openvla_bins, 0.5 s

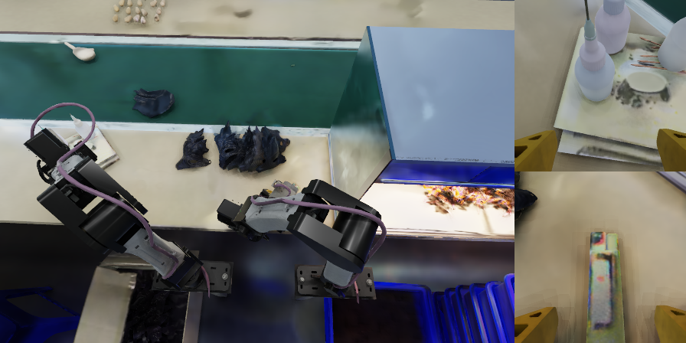R 75 91 840, 47 -28 84, 81 53 -27, 63. L -538 -29 818, -56 -12 82, 65 -68 35, 67. Camera 810, 0 -44 -90

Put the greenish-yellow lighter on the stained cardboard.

132 134 107 121 115 116 173 170 133 124 119 140 148 160
